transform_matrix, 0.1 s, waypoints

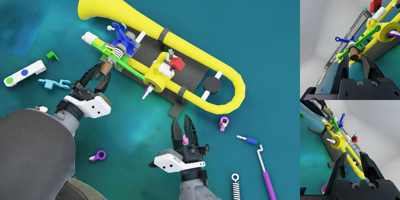R 278 -132 122, 83 54 13, 29 -62 73, 29. L 316 73 133, 99 -15 -4, -13 -62 -77, 29. Camera 6 -175 949, 33 14 -93, 40 -92 0
right matrix: -0.476 0.292 0.830 0.278 0.565 -0.621 0.543 -0.132 0.674 0.727 0.131 0.122; gripper: 0.029
left matrix: -0.089 -0.128 0.988 0.316 -0.769 -0.621 -0.149 0.073 0.632 -0.773 -0.043 0.133; gripper: 0.029

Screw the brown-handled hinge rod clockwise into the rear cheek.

right matrix: -0.480 0.295 0.826 0.278 0.560 -0.622 0.548 -0.132 0.675 0.726 0.133 0.122
left matrix: -0.042 -0.173 0.984 0.317 -0.374 -0.910 -0.176 0.071 0.926 -0.376 -0.027 0.137
